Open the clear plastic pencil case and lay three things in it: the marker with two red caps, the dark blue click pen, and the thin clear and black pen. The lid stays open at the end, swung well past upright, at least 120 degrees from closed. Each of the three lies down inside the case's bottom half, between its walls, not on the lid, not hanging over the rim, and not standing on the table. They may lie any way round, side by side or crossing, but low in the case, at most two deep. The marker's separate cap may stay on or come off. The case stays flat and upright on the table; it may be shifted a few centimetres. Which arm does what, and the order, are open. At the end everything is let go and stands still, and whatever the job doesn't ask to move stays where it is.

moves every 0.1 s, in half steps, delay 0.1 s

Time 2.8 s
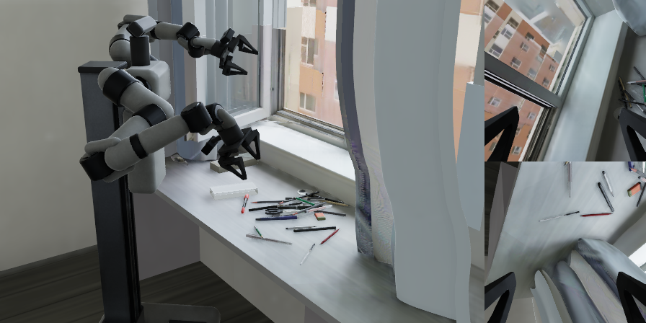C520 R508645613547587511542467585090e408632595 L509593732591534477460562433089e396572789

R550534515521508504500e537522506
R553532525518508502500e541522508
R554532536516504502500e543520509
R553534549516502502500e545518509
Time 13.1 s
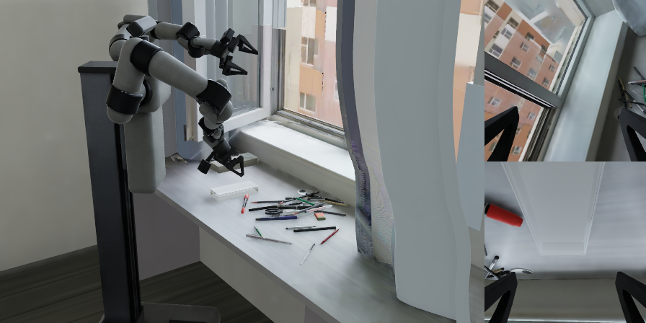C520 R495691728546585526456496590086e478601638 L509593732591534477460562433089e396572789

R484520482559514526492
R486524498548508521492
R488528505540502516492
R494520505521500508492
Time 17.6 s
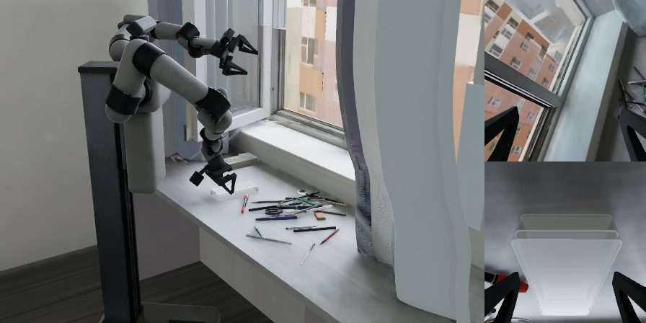C520 R486705721530594517451500587080e478605639 L509593732591534477460562433089e396572789

R500500500500502500492
R500500500500502500492
R500500500500500500492
R500500500500500500492
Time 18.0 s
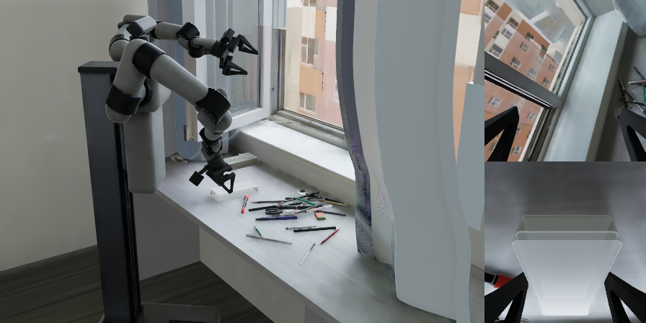C520 R485705721530594517452500587068e478605639 L509593732591534477460562433089e396572789

R500500500500500500495
R500500500500500500495
R500500500500500500506
hold
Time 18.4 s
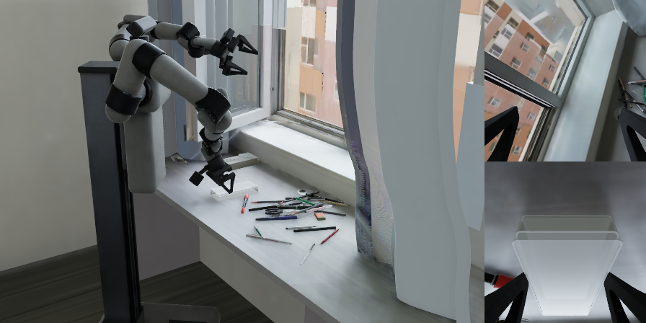C520 R485705721530594517452500587067e478605639 L509593732591534477460562433089e396572789

R500496500496498496500
R500492500491496495500
R500490500481492488500
R502486500472488483500
R498486504468486481500
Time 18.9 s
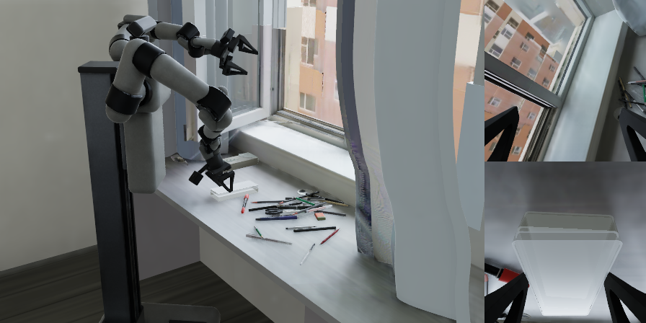C520 R485704721535593509450510586067e479604642 L509593732591534477460562433089e396572789

R500486504468486479500
R500488502467488477500
R500488502467488477500
R501488506467486477500
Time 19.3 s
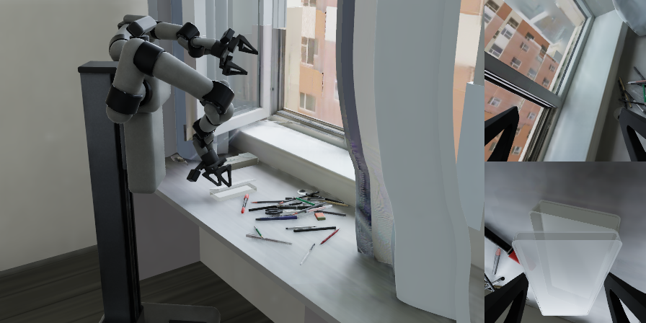C520 R484701721547588493446535576067e481603653 L509593732591534477460562433089e396572789

R501488506469486475500
R499488506471488475500
R497490506469488477500
R497492510471490477500e485486586
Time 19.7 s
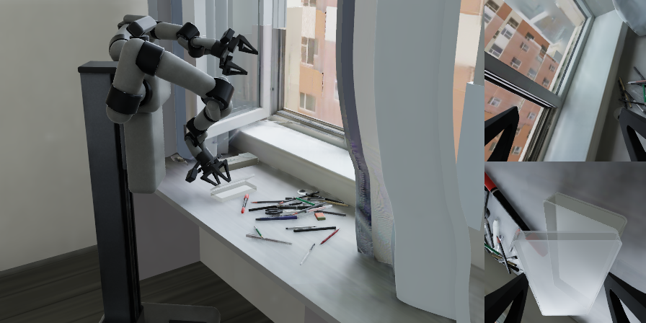C520 R485699721563575479449560562067e481603666 L509593732591534477460562433089e396572789

R491496513473492477500e481488588
R493494513480492480500
R497496510486496485500
R499498506493500495500
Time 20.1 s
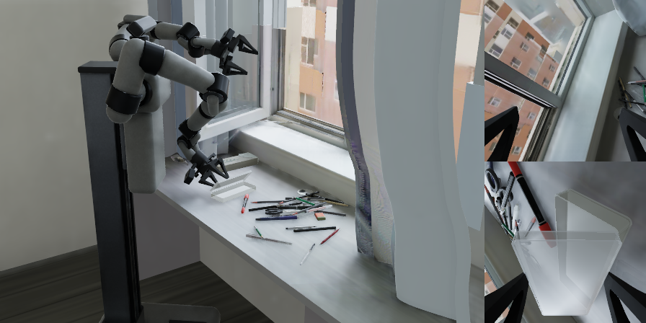C520 R483699722574561471455576548068e478602679 L509593732591534477460562433089e396572789

R498500504
hold
hold
R502500502500502500523
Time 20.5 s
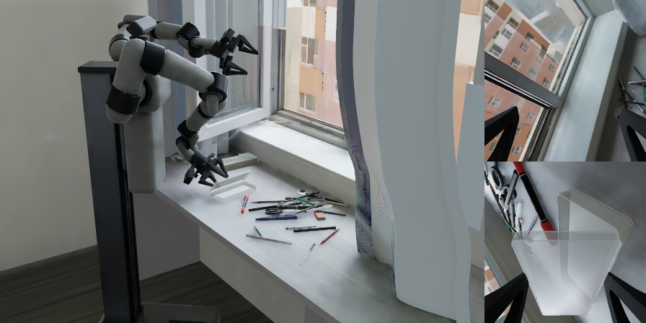C520 R483699722575560470457577546067e477602681 L509593732591534477460562433089e396572789

R502500502500500500523
R500500502500500500515
hold
hold
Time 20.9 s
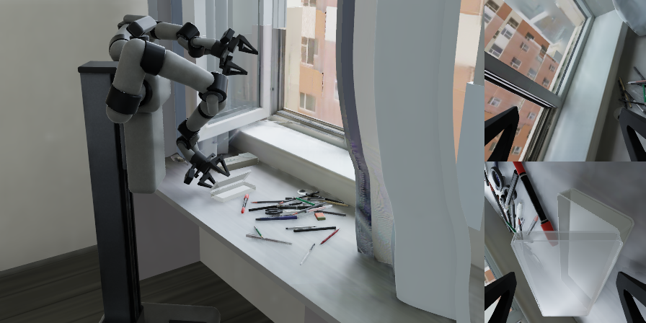C520 R483699722575559470457577546089e477602681 L509593732591534477460562433089e396572789

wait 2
R502494504517498510500
R505488506533496523500
R519474504552494533500
R532470495560496538500e513430372
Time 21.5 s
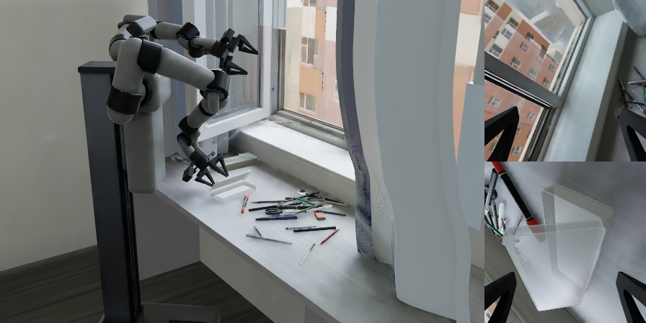C520 R481698725567573483446563556089e479598673 L509593732591534477460562433089e396572789

R541470486563498540500e501442355
R546474483564498537500
R543482485564500537495
R537488486562502538495
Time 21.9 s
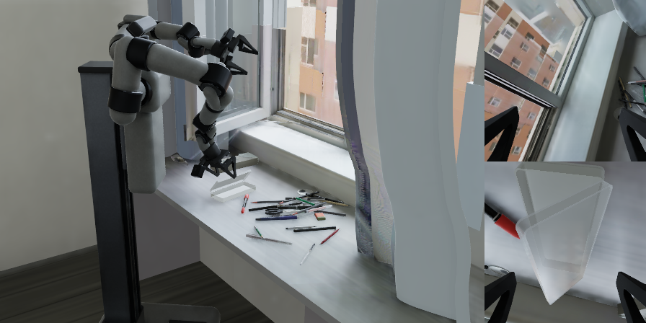C520 R487694724542588522432514572088e479590648 L509593732591534477460562433089e396572789

R528498495558504536492
R520510498552506537492
R502520504542504532492
R495522511535502526492
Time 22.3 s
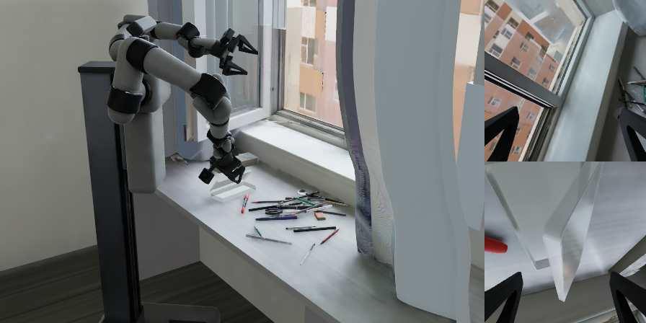C520 R491694724520581555436468570076e476595633 L509593732591534477460562433089e396572789

R493514509520500516492
R500502504507500505492
R504494502502498498492
R502492502502498498492
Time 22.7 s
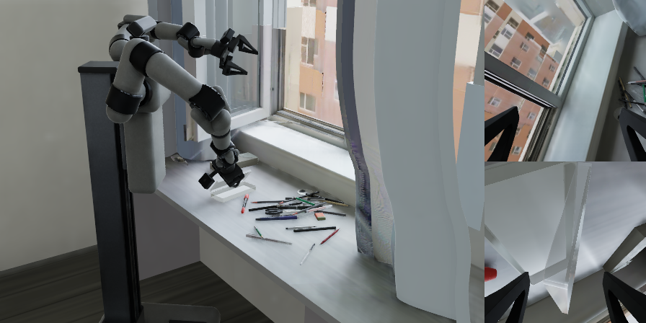C520 R490697725513576564441454566063e475601630 L509593732591534477460562433089e396572789

R502494500502498498492
R502494500502498498492
R502496500500498498492
R500496500500500500492
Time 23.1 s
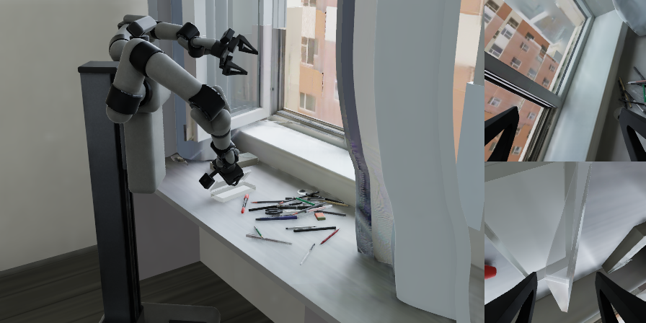C520 R490697725513576564440454566050e475601630 L509593732591534477460562433089e396572789

R500498502500500500492
R500500500500500500492
R502500500500500500493
hold
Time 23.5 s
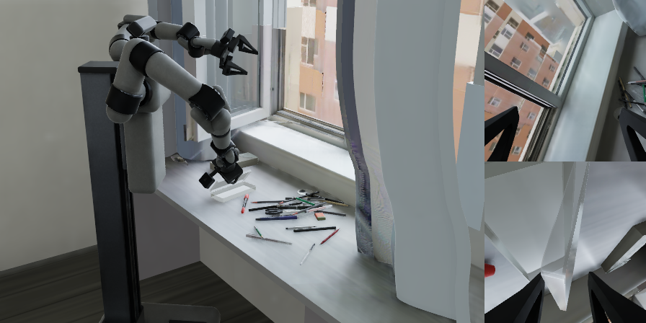C520 R490696725513576564440454566037e475601630 L509593732591534477460562433089e396572789

hold
hold
hold
R498498502500500500495
R496496504500498500495
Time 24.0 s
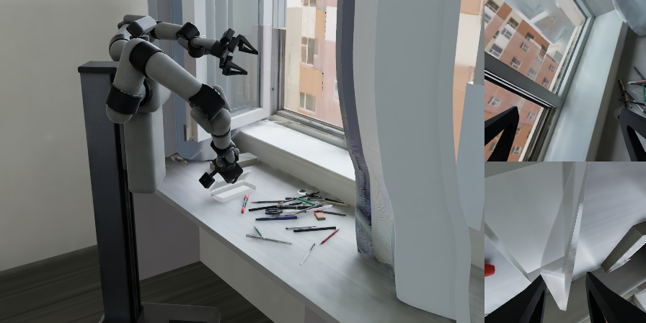C520 R490696725513576564440454566034e475601630 L509593732591534477460562433089e396572789

R497496506500498500492
R493494511500500500492
R488492515493500493492
R486492518484500484492
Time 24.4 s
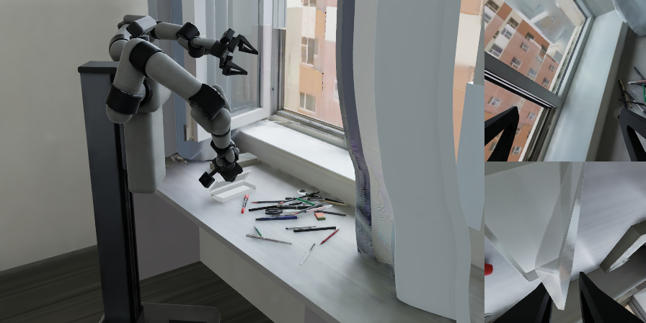C520 R489696726513576564439455566021e475600631 L509593732591534477460562433089e396572789

R484492520471500473492
R480498516462498466493
R478498520462498464495
R482498520464498466495
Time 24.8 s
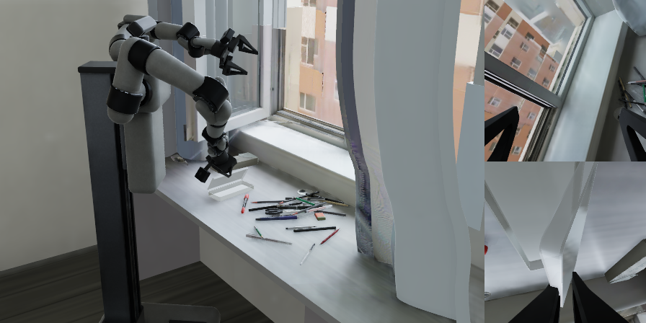C520 R487694730528584547434482573009e477597637 L509593732591534477460562433089e396572789

R483502514469498471517
R483508508473498477520
R483506508493500495514e503516514
R479500514509500509500e499520486
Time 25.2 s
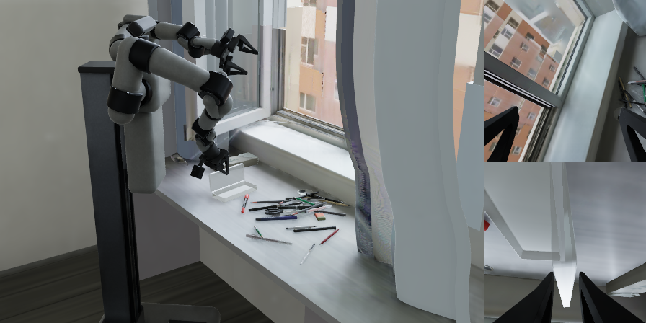C520 R484694733543584533432507573023e480596647 L509593732591534477460562433089e396572789

R479502512523502524500
R476496523534502533500
R476504523534502533500
R478512520529502529500
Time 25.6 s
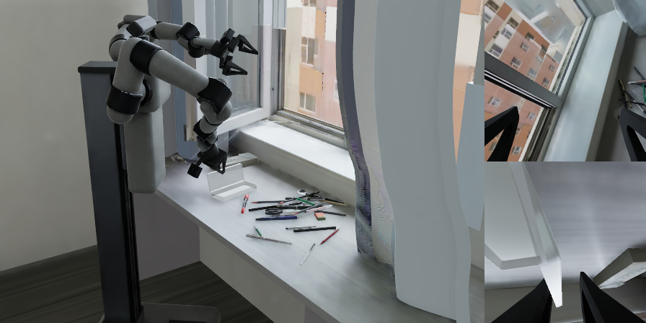C520 R480693737529584546432485571024e479600642 L509593732591534477460562433089e396572789

R484520518522502522500
R488522515518504516500
R500486496507498507500
R510452477498492502500
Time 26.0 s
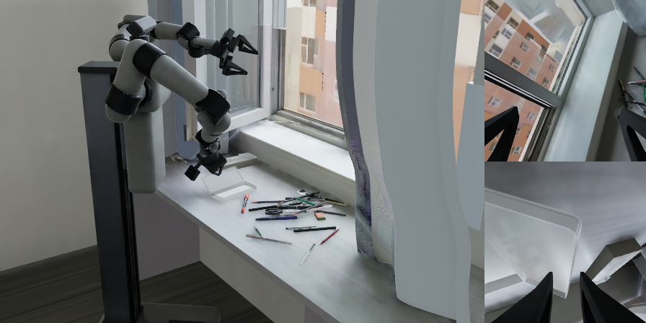C520 R476696740517580558435465568024e478604639 L509593732591534477460562433089e396572789

R543448431485470492500
R567470390472450485500
R588502362466444480500
R588520364469444477500
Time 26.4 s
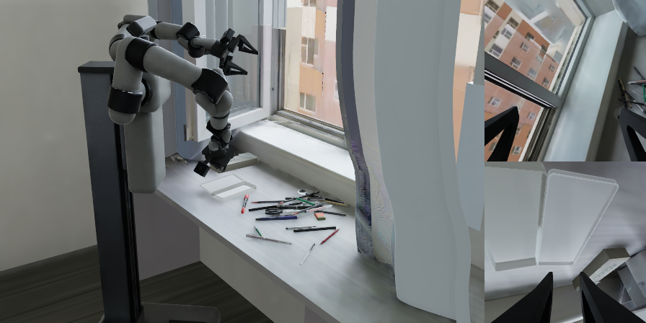C520 R483688726507585552418475551024e476590636 L509593732591534477460562433089e396572789

R573546374472446479506
R559564377472450481506
R543558415482462486500e506526497
R527546449491474491500e505532493
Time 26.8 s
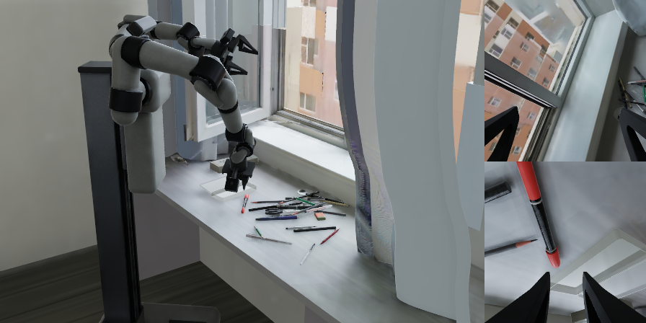C520 R499697701505593536402497520029e475583638 L509593732591534477460562433089e396572789

R506530479498490498500
R497512494
R492506501
R492506501
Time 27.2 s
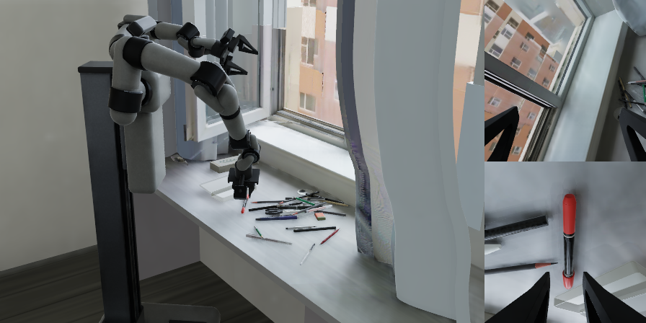C520 R502701696505594534401501513029e476587637 L509593732591534477460562433089e396572789

R494506501
R494506501
R494504499
hold
hold
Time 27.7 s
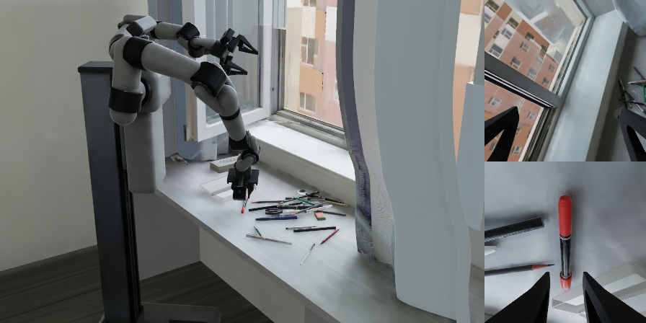C520 R501701696504594534401500513029e476587637 L509593732591534477460562433089e396572789

hold
R501516506
R503532512
R503538510
R501534506
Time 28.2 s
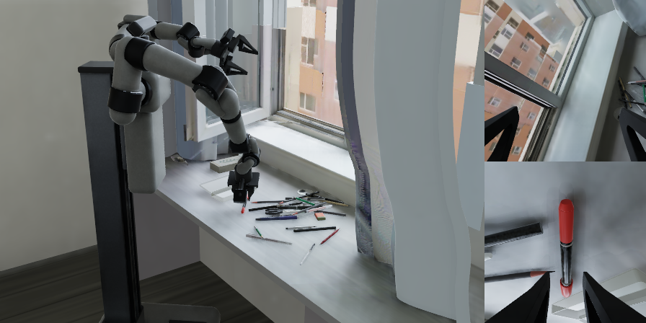C520 R502705697504594535401499513029e477590638 L509593732591534477460562433089e396572789

R502526502
R502518502
R504508502500500498491
R506504499500500496491
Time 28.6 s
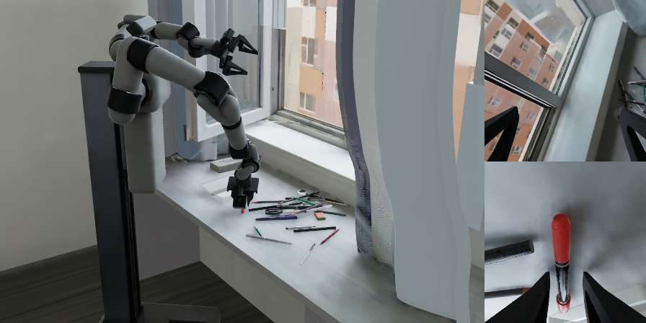C520 R501709698503594535401498512027e478594639 L509593732591534477460562433089e396572789

R506502497500500496484
R506500497500500498487
R506500499500502498490
R506500499500502498491
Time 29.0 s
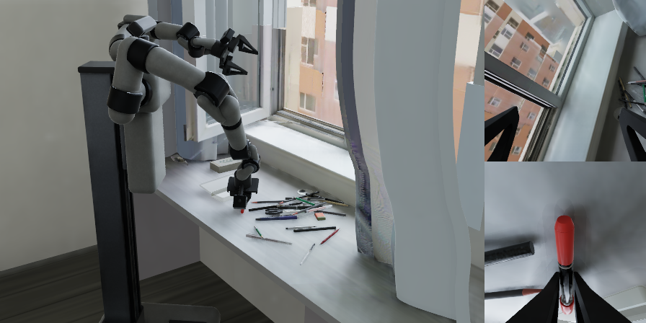C520 R501710698503594535401499512012e478594639 L509593732591534477460562433089e396572789

R504500500500502498495
R504500500500502498495
R502474504500502498495
R499446506500504500490
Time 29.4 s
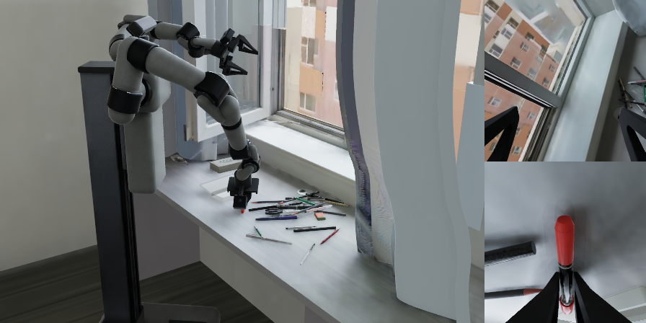C520 R501710698504594535401500512012e477593639 L509593732591534477460562433089e396572789

R489432525498520500490
R491430547498536498490
R472452575500548500490
R463474586500558500490
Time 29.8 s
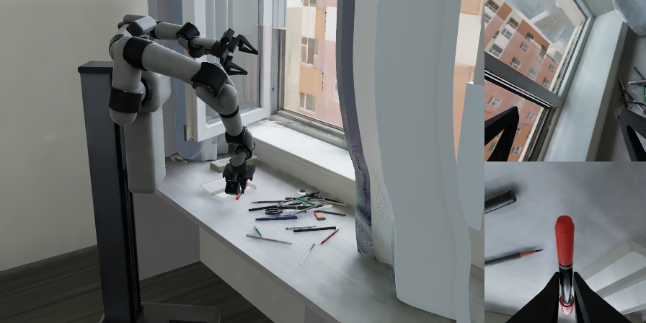C520 R499699705510594533405500530012e477588638 L509593732591534477460562433089e396572789

R457496589500560500490
R446510594502558504490
R456520579502544504490
R468526558502528504490
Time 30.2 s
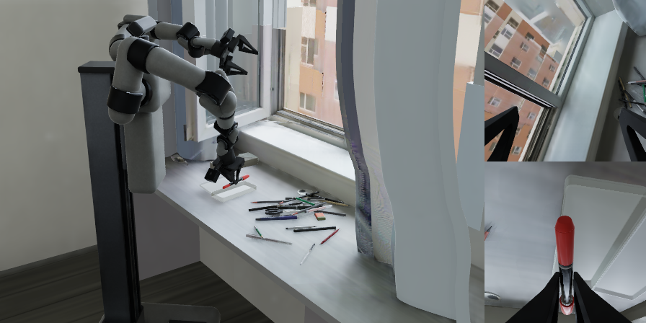C520 R492698721524594525425502566012e479594641 L509593732591534477460562433089e396572789

R483518530502514502490
R495506511
hold
hold
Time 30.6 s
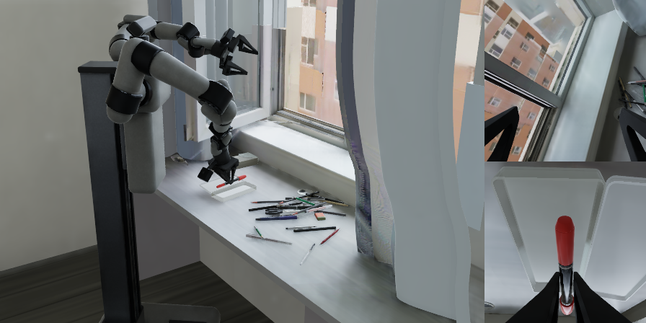C520 R489701727525594524431500573012e480601644 L509593732591534477460562433089e396572789

hold
R502516502500504502490
R502534502500506502490
R500542500
R490540501
R494522505
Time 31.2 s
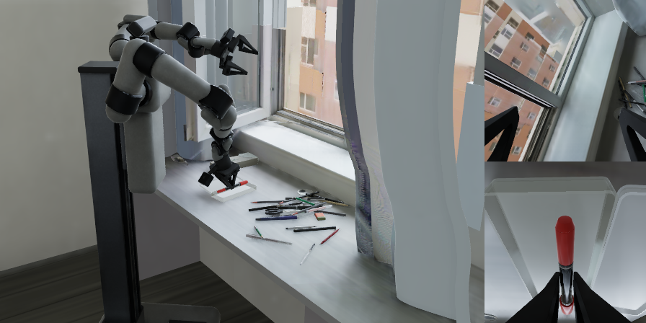C520 R490706726525594522434500575012e480605645 L509593732591534477460562433089e396572789

R496508504
R496500504502498500514
R498500504502498500508
R500470498502498500506
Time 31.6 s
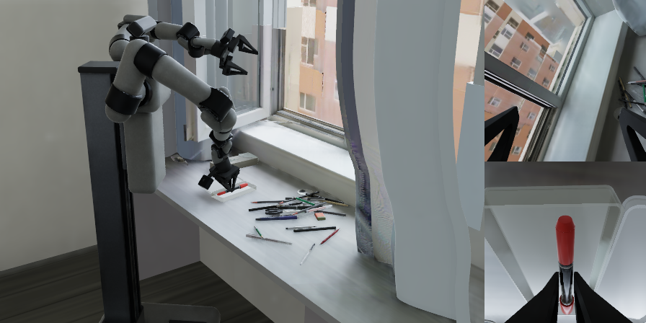C520 R490708726526594522434500575017e480606645 L509593732591534477460562433089e396572789

R501438494
R527432451500514500500
R557440411498530498500
R574468367496542498500
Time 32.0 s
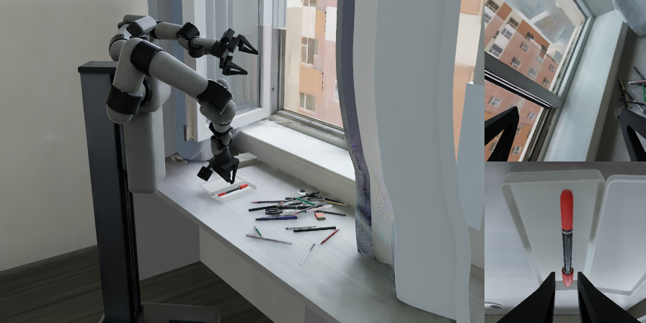C520 R491698723526594523437498578020e478599639 L509593732591534477460562433089e396572789

R583482354498544498500
R579496355500544500508
R576502359500544500508e456488428
R574510363500544500505e462500442
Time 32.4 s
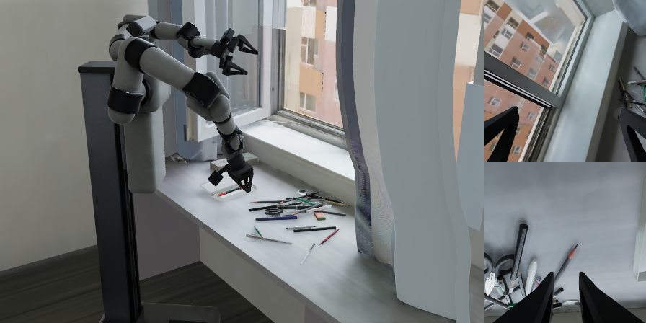C520 R506696695532594512462501593024e471591624 L509593732591534477460562433089e396572789

R574516365502544500500
R546530401502532502500
R533532436502522502500
R514518480504508502500
